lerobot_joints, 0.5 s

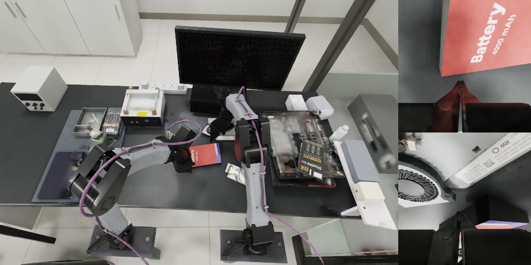R joints 11 141 120 -73 -12 56, 419 -86 30, -11 19 -98, -71 -70 -6, 0. L joints -34 98 55 -26 1 -52, 268 11 29, 28 -21 -94, 26 -92 29, 0. Camera -90 -34 834, 56 1 -83, 3 -100 1
{"right_j1.pos": 10.7, "right_j2.pos": 140.6, "right_j3.pos": 120.1, "right_j4.pos": -73.4, "right_j5.pos": -12.0, "right_j6.pos": 55.5, "right_grip.pos": 0, "left_j1.pos": -34.0, "left_j2.pos": 98.5, "left_j3.pos": 55.5, "left_j4.pos": -26.3, "left_j5.pos": 0.8, "left_j6.pos": -52.1, "left_grip.pos": 0}

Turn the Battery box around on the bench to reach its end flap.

{"right_j1.pos": 10.3, "right_j2.pos": 141.4, "right_j3.pos": 119.9, "right_j4.pos": -73.4, "right_j5.pos": -11.9, "right_j6.pos": 55.4, "right_grip.pos": 0, "left_j1.pos": -33.9, "left_j2.pos": 100.5, "left_j3.pos": 55.4, "left_j4.pos": -25.5, "left_j5.pos": 0.6, "left_j6.pos": -51.9, "left_grip.pos": 0}
